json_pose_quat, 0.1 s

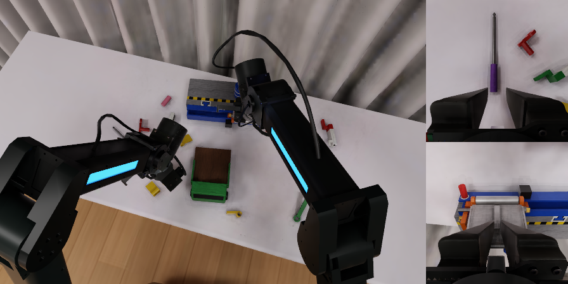R 518 -21 108, 40 4 -92, -10 100 0, 8. L 371 235 43, 28 40 -87, 84 -54 2, 24. Camera 149 6 763, 38 7 -92, 20 -98 0
{"right": {"position": [0.518, -0.021, 0.108], "rotation": [0.204, -0.048, 0.978, 0.010], "gripper": 0.008}, "left": {"position": [0.371, 0.235, 0.043], "rotation": [0.113, -0.848, -0.466, -0.225], "gripper": 0.024}}

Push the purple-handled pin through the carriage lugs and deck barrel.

{"right": {"rotation": [0.204, -0.047, 0.978, 0.009], "gripper": 0.000}, "left": {"position": [0.366, 0.235, 0.039], "rotation": [0.114, -0.851, -0.466, -0.214], "gripper": 0.025}}
